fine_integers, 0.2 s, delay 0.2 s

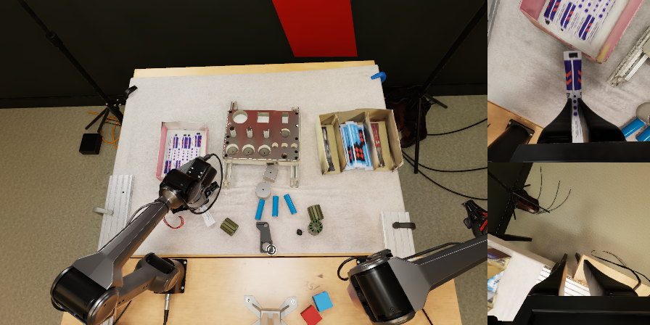R 91 -506 163, 13 -29 -95, -92 -40 0, 28. L 201 209 79, 12 11 -99, 52 -85 -3, 8. Camera -38 -1 955, 38 8 -92, 0 -100 -8
9061,-50625,16283,24551,-16158,3989,2816,20058,20874,7947,-29464,-8285,-2312,829

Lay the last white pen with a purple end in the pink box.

9044,-50650,16290,24546,-16143,3994,2886,20095,20937,8625,-29498,-8293,-2411,0
